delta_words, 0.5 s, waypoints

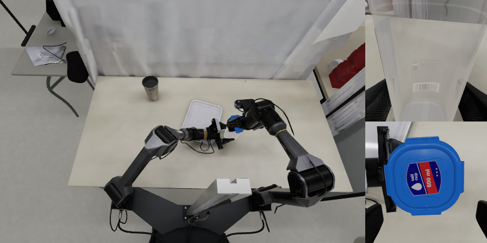R 271 776 369, -3 99 15, 99 2 11, 99. L 256 915 399, 98 18 12, 12 -1 -99, 65. Camera 969, 1 89 46, 100 -1 0

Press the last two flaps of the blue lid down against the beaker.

R right 49 up 71 near 33 tipaway 22 tipleft 2 open 1 L left 10 up 41 away 8 ccw 2 close 13
